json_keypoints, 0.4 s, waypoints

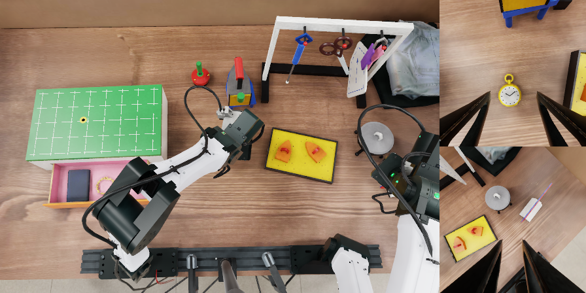R 185 -363 209, 36 -35 -87, -69 -72 0, 30. L 317 1 48, 38 -6 -92, -13 -99 1, 71. Camera 25 35 903, 32 0 -95, -2 -100 0
{"right": {"points": [141.8, -321.8, 313.3, 202.4, -345.3, 209.3, 167.9, -381.3, 209.4]}, "left": {"points": [272.1, 9.0, 159.1, 311.3, -44.0, 49.0, 323.6, 46.5, 47.6]}}

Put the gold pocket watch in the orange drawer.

{"right": {"points": [142.2, -321.9, 313.8, 202.7, -345.4, 209.9, 168.4, -381.2, 209.9]}, "left": {"points": [267.1, 14.1, 136.8, 303.4, -34.3, 24.5, 315.0, 51.2, 24.5]}}
